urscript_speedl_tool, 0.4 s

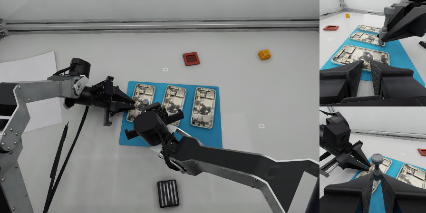R -39 575 249, -32 57 76, 93 1 38, 16. L -92 616 286, 86 52 5, 6 -1 -100, 19. Camera 636, 0 91 41, 100 0 0

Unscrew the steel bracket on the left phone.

speedl(in_tool([0.001, 0.002, 0.002, 0.29, 0.00, -0.20]), a=5) # right
rq_move(255) # right
speedl(in_tool([0.000, -0.002, 0.000, 0.00, 0.00, 0.00]), a=5) # left
rq_move(202) # left
